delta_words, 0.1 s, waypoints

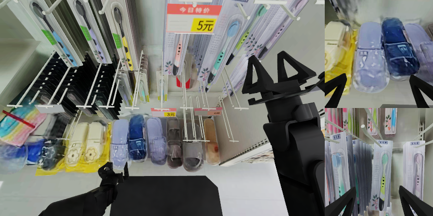R 230 216 249, -19 -34 92, 98 0 20, 68. L -242 834 131, -1 53 85, 100 0 1, 99. Base. Camera 1056, 0 86 50, 100 0 0

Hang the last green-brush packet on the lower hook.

R right 1 up 4 away 20 tipaway 1 open 1 L right 0 tipaway 0 close 1 B500500500
